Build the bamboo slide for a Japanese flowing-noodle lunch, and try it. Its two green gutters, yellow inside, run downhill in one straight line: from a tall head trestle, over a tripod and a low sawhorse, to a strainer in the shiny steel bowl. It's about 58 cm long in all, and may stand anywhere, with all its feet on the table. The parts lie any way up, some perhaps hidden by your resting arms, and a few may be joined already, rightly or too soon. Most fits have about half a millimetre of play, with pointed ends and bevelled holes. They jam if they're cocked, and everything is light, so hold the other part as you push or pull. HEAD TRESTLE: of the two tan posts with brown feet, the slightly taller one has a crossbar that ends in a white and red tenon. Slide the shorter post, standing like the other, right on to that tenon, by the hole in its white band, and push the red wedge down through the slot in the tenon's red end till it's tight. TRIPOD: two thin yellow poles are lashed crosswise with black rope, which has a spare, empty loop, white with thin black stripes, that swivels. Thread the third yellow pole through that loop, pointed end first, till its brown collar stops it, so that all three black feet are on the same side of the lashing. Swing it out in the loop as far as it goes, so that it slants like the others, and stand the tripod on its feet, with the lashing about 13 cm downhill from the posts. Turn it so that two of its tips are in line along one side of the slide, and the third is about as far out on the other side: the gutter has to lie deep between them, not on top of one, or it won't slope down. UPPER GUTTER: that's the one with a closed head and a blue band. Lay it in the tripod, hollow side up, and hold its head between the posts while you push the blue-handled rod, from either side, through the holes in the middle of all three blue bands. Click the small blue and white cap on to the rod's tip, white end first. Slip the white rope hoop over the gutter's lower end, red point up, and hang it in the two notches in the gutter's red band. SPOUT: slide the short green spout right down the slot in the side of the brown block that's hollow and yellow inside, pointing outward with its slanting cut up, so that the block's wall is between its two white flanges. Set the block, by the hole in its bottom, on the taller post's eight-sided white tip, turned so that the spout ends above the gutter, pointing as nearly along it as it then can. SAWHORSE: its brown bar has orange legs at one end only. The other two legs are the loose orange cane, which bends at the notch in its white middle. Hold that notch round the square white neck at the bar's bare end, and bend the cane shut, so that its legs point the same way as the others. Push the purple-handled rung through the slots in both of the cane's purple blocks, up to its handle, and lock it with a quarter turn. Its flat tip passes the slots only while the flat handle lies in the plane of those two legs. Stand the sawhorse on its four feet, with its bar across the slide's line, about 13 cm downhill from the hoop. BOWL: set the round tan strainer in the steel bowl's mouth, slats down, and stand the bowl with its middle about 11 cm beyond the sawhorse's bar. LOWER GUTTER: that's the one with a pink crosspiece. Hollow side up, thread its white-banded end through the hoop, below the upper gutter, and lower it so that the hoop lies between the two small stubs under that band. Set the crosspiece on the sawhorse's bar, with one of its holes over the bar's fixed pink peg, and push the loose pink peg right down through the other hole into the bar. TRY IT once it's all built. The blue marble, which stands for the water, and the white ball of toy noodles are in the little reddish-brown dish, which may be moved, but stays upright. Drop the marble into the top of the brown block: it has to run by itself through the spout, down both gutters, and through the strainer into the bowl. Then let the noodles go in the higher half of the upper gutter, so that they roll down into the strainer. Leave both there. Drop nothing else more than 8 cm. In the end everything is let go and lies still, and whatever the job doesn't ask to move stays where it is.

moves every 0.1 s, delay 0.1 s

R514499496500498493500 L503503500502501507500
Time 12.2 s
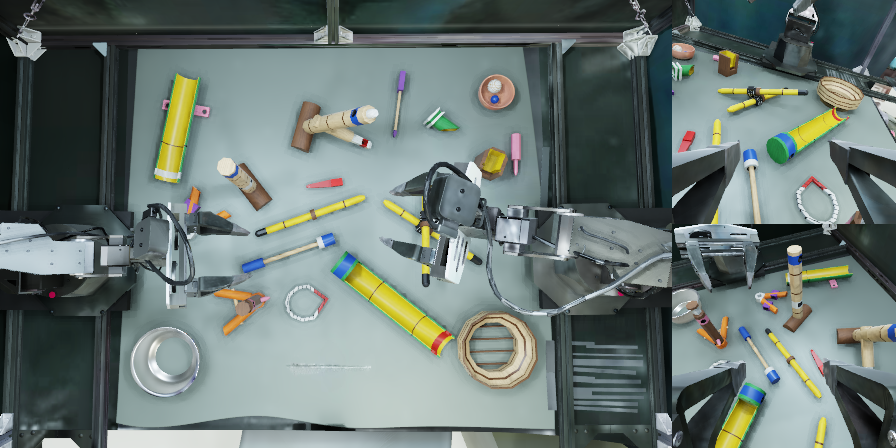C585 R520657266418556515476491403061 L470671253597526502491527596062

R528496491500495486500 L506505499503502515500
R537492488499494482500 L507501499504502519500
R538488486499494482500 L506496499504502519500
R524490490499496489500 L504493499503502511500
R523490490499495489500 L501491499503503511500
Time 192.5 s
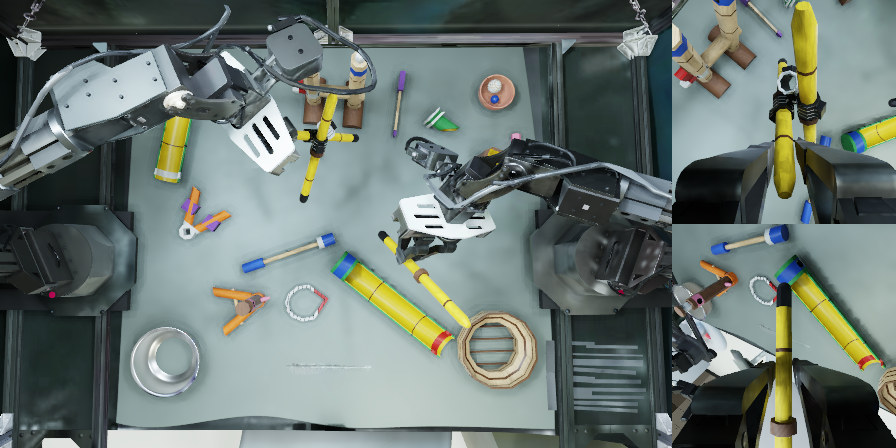C585 R526667250455578456412452504012 L487650293539592504444520580013

R494518508489518490490
R495518508489518491490
R495518508488519491490
R496518509489519490490
R496519509488519490490
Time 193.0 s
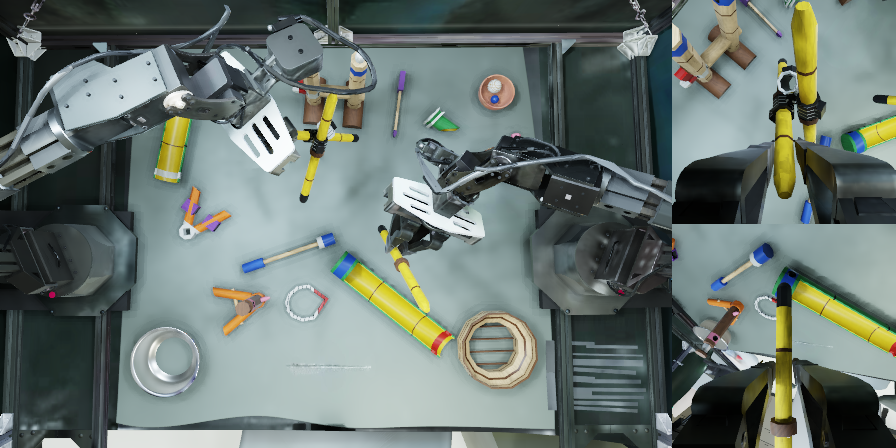C585 R523671254452576457413465536012 L487650293539592504444520580013

R497519509488518490490
R497519509489519491490
R498519509489519491490
R498520509488519490490
R498520510488519490490
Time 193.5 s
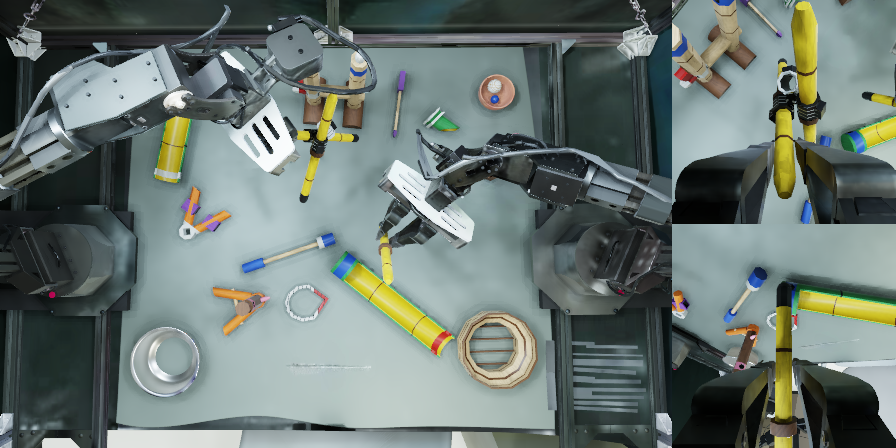C585 R519675258448576460426484566012 L487650293539592504444520580013

R499520510488519490490
R500519510488519491490
R501520510488518491490
R501521510488519491490
R501521510488519491490
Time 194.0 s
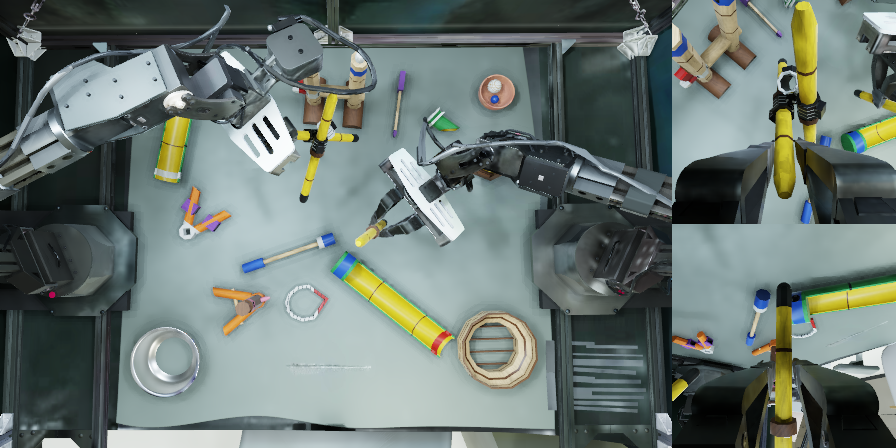C585 R517680263445575463445502583012 L487650293539592504444520580013

R501521510488519491490
R502521510488519491490
R503521510488519490490
R504521510488519490490
R504521510488519491490
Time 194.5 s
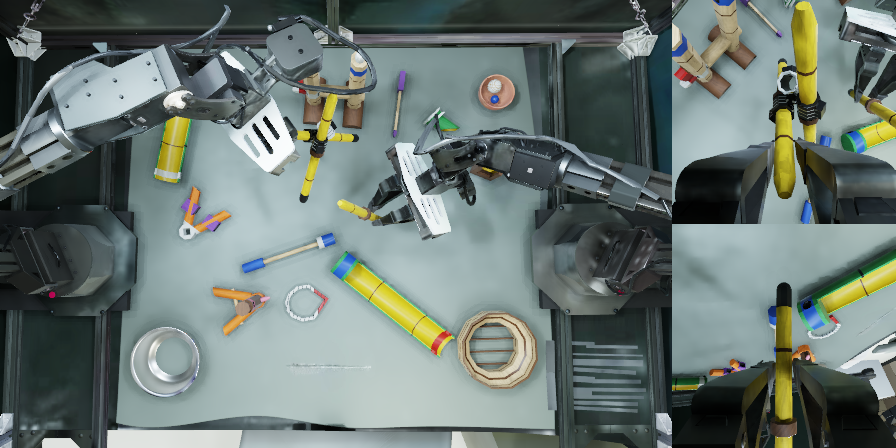C585 R516685268443575467475522594012 L487650293539592504444520580013

R504521510488519492490
R505521509488518492490
R506518506491513493490
R506516505492511494490
R506516504492511494490
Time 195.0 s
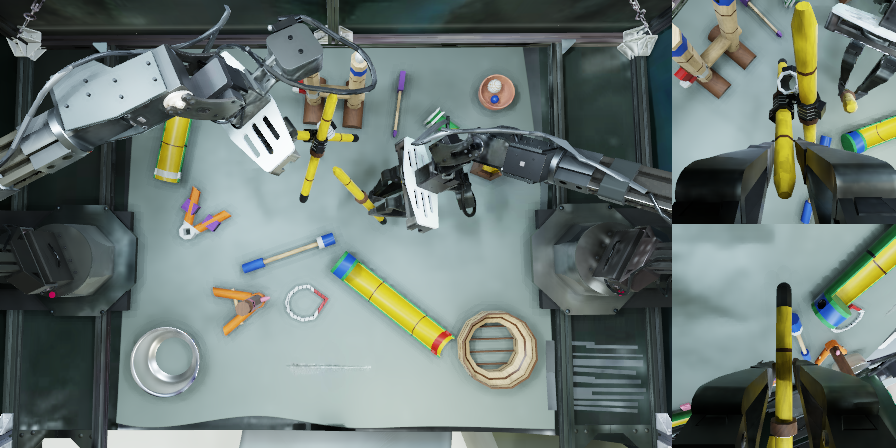C585 R515689272442576470496534594012 L487650293539592504444520580013

R506516504492511494490
R506515503493509495490
R505512504494508495490
R504509505494508495490
R503507505495506496490
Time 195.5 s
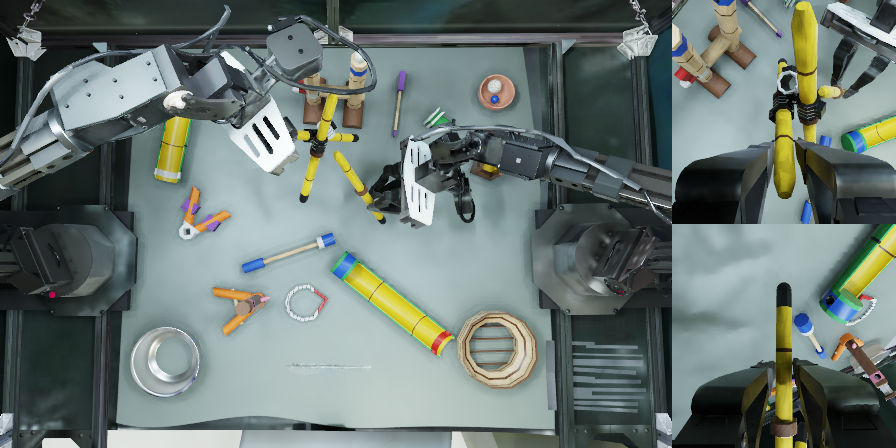C585 R515692275442576472510541591012 L487650293539592504444520580013

R502506503496503497490
R502505501497502498490
R503506500498501498490
R502505500
R502505500
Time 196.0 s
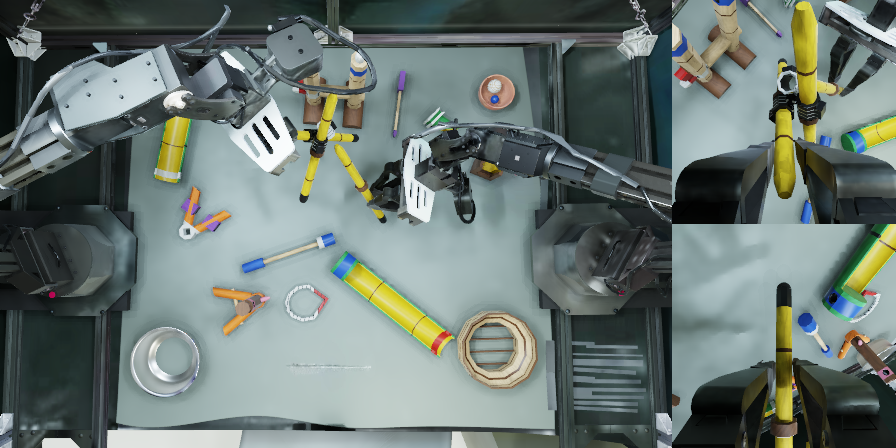C585 R515692276442577472513542590012 L487650293539592504444520580013

R503505500
R502505500
R502505500
R502505500
R502505500
R502505500
R502503500
R502503499
R501502499
R501502499
R501502500
R501502500
R501501499
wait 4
R500499501
R499498502
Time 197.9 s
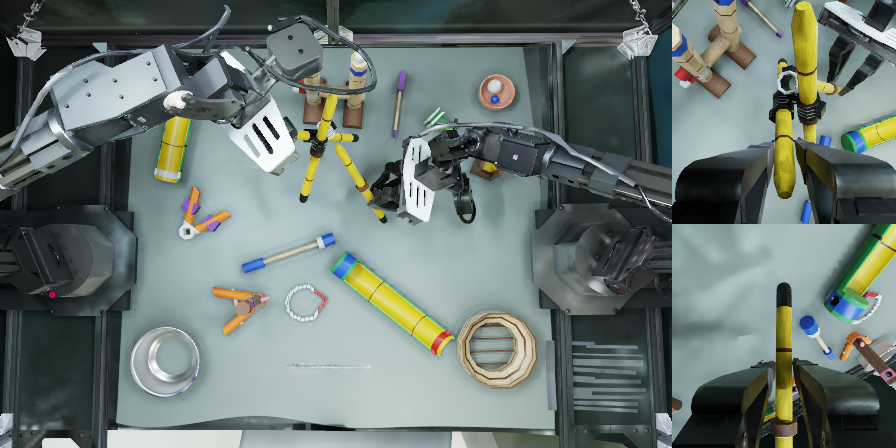C585 R516693276443577472514543589012 L487650293539592504444520580013

R497496504
R496494505
R496494506
R496494506
R496495505
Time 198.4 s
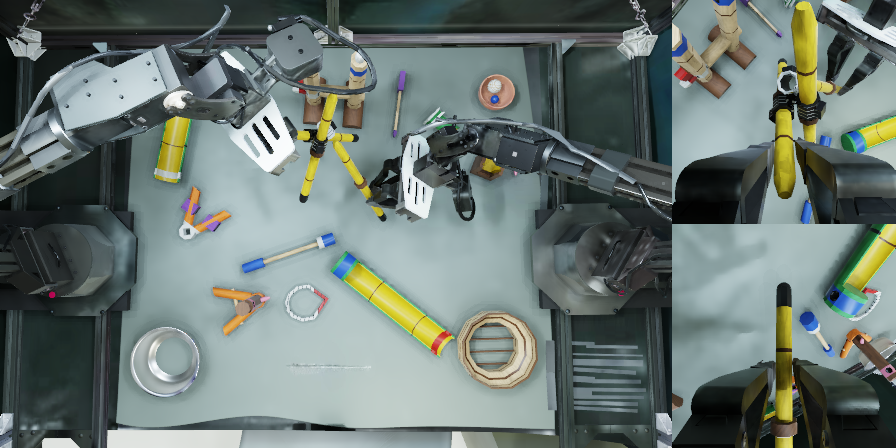C585 R515691277443577471514543589012 L487650293539592504444520580013

R496495505
R497496504
R498497503
R499498502
R499499501
